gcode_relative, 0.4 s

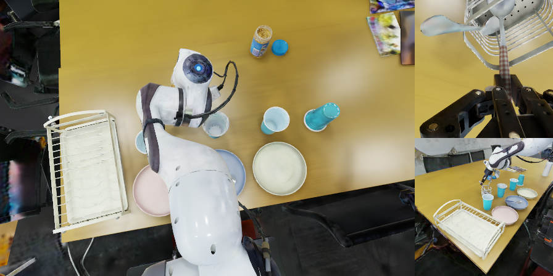R 811 -55 129, 36 20 -91, -42 91 4, 14. Camera 433 -97 864, 22 -3 -98, -22 -98 -2

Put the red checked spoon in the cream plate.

G91 G1 X0.2 Y-0.1 Z-0.1 A0.0 B0.0 C0.0 S0.2
